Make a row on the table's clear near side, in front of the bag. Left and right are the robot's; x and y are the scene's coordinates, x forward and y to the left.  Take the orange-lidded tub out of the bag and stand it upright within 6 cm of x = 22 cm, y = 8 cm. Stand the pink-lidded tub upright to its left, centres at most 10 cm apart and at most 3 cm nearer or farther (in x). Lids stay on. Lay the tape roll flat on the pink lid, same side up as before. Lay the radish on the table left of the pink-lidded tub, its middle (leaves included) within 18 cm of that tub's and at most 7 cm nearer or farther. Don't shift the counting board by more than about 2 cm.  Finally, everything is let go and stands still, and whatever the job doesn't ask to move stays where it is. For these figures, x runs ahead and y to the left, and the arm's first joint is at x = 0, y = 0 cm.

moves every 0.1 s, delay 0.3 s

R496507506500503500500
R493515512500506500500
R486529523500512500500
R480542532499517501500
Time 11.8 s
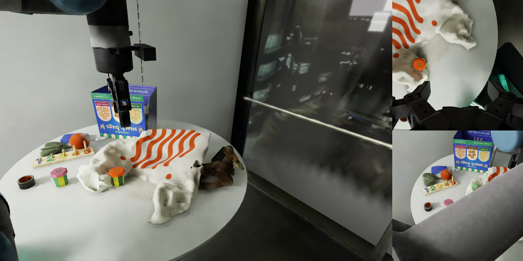C526 R460552368501600502545501411085

R474555541499522501500
R469565548499525502500
R466571552499527502500
R463575555499528502500
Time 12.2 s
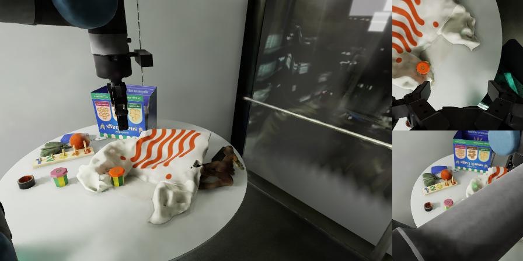C526 R457558374502600502535502406085

R463577555499529502500
R463579554499528502500
R467579547499525501500
R470579541499522501500
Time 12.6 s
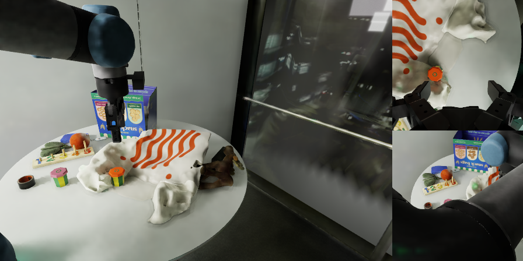C526 R449575387501600502513502401085

R478571528499516501500
R484563518499511501500
R490545509499506501500
R494530503499503501500
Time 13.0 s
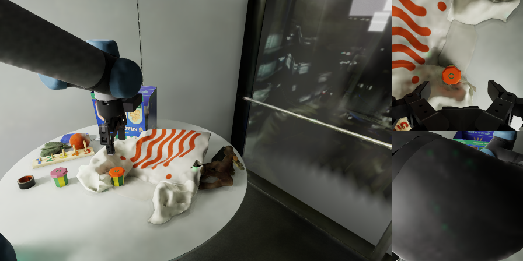C526 R442593399501600502492502400085

R496518500
R497511498
R497507498
R497505497
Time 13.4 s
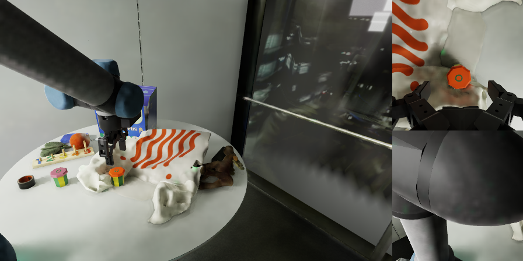C526 R440602402500600501487501401085

R498503497
R498502498
hold
hold
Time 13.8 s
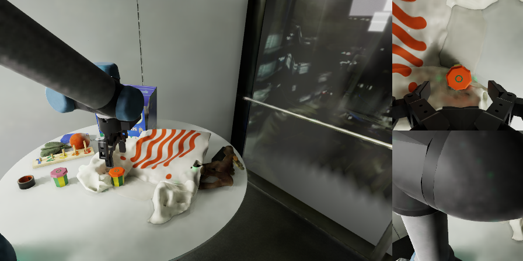C526 R439604402500600501487501401085

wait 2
R501510501500501499500
R501520502
R501530502
R501536502
R501538502
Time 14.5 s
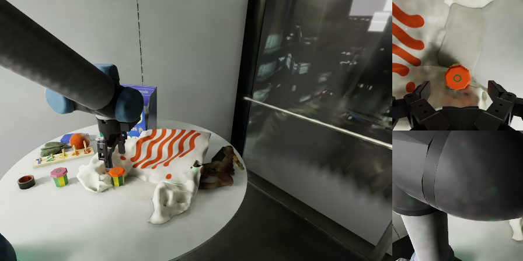C526 R439605401500600501487501401085

R501538501
R501529501
R501519500
R501511500500501500460
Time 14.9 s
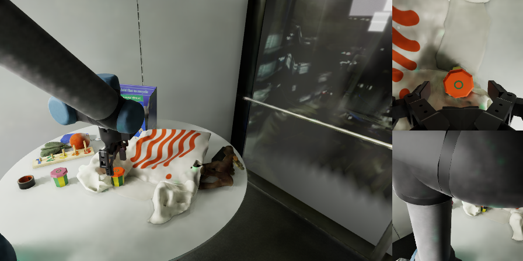C526 R439614402500600501486501401085

R501505500500501500460
R501502500500501500460
hold
R501500501500500500460
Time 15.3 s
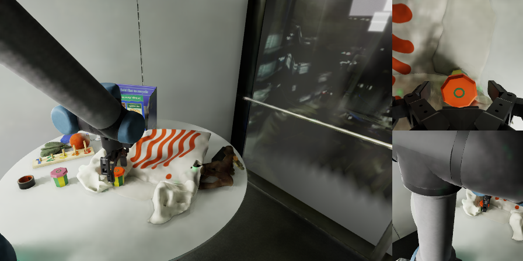C526 R439618402500600500486500401085

R501500501500500500460
R501500501500500500460
R501500501500500500460
R501499501500500500460
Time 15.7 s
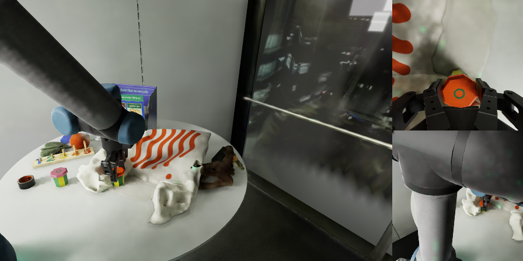C526 R439619402500600500485500401049

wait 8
R507495499
R515490498
R514470497
R512451497
R512443479500498500490
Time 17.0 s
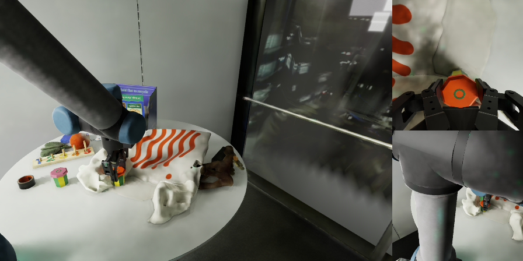C526 R440618402500600500485500401049

R512440461500497500490
R513454439500495500490
R513469422500493500490
R500483412500492500490
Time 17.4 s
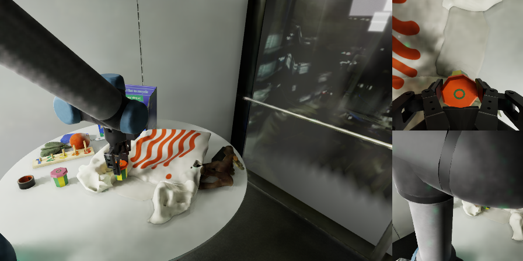C526 R443607399500600500486500401049

R488493407500491500490
R470501410500491500490
R455506415500491500490
R453523429500493500490
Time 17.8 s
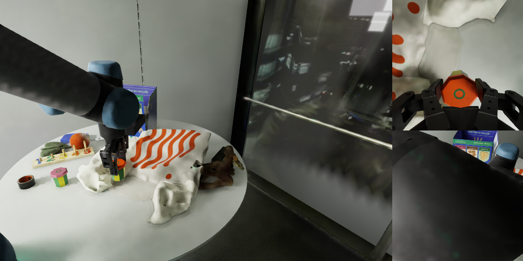C526 R446599381500600500492500400049

R455538441500494500490
R467545459500496500490
R478548474
R488537485
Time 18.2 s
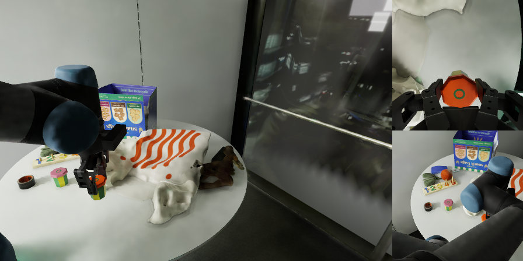C526 R436602362500600500499500400049

R493525492
R496515496
R497508497
R498505498
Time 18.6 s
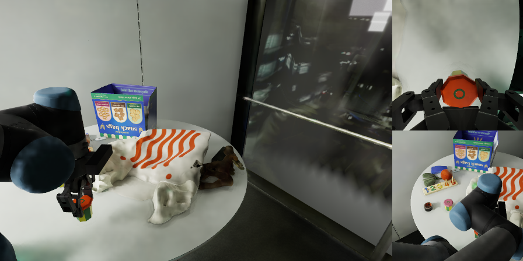C526 R432612356500600501501501400049

R498503498
R499502499
hold
hold
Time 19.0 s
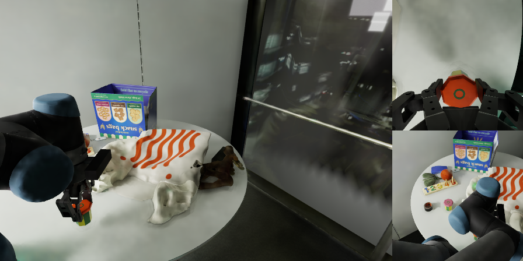C526 R431613355500600501501501400049

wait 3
R500504500
R500508500
R500513500
R500516500
R500514500
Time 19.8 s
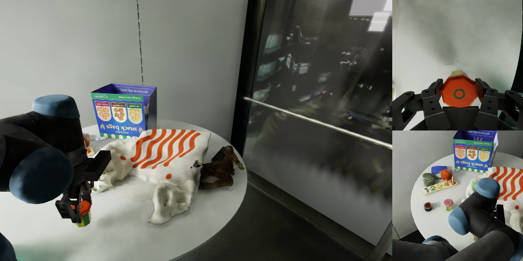C526 R431614355500600500501500400049

R500512500
R500508500500500500526
R500505500500500500526
R500503500500500500526
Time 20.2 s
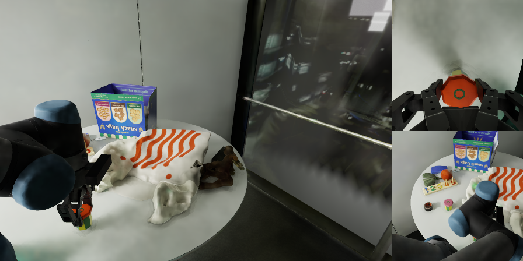C526 R431617355500600500501500400049

R500501500500500500526
R500500500500500500522
R500500500500500500506
hold
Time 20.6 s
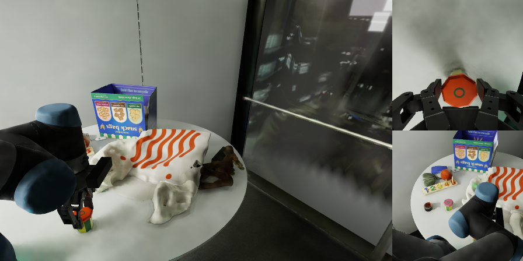C526 R431619355500600500501500400069

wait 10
R500489500
R499478501
R490464511501499500510
R481453522501499500510
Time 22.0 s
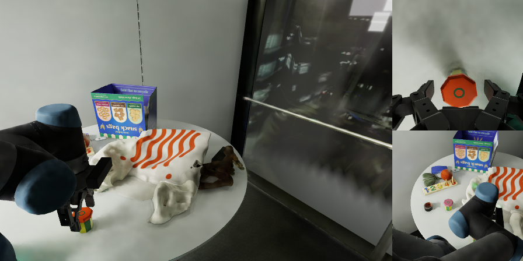C526 R431618355500600500501500400074

R465457539501498500510
R451464553501497500510
R441476564500496500500
R433486571500495500500
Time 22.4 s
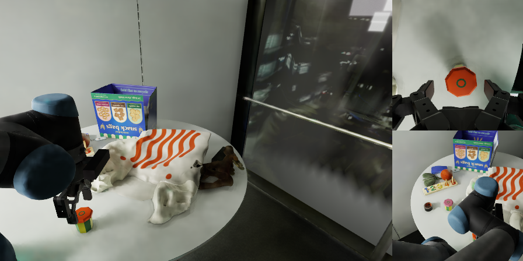C526 R427609359500600501502501400084

R430493575500495500500
R428497577500495500500
R430499575501495500500
R432500572501496500500
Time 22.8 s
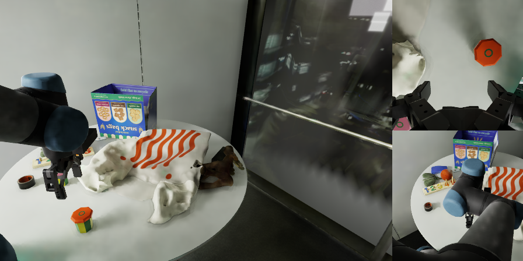C526 R414605373500600500506500400085

R442500562501496500500
R450500552501497500500
R466500536
R478500523
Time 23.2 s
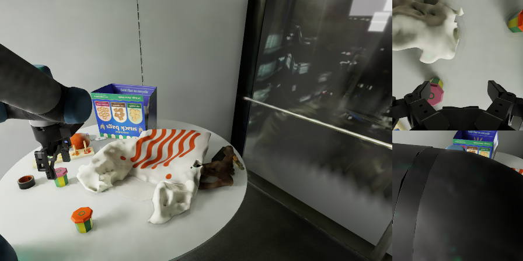C526 R398604390500600500510500400085

R488500514
R494500508
R497500505
R499500504
